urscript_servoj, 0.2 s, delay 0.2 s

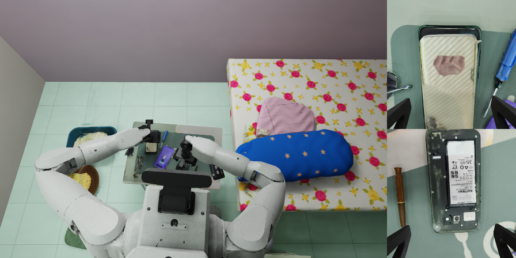R joints -43 -31 78 100 28 8 85, 385 15 57, -25 8 -97, 29 96 0, 90. L joints 57 57 -91 -103 127 25 -57, 516 235 60, 21 2 -98, 7 -100 0, 84. Camera 34 -45 1362, 40 2 -92, 7 -100 1
servoj([-0.7557, -0.5369, 1.3663, 1.7371, 0.4835, 0.1371, 1.4762]) # right
rq_move(1) # right
servoj([0.9914, 0.9914, -1.5849, -1.7892, 2.2228, 0.4441, -0.9942]) # left
rq_move(17) # left

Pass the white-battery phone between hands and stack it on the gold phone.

servoj([-0.8148, -0.5207, 1.4472, 1.7327, 0.4806, 0.1514, 1.4447]) # right
rq_move(2) # right
servoj([0.9916, 0.9914, -1.5861, -1.7892, 2.2228, 0.4438, -0.9938]) # left
rq_move(16) # left
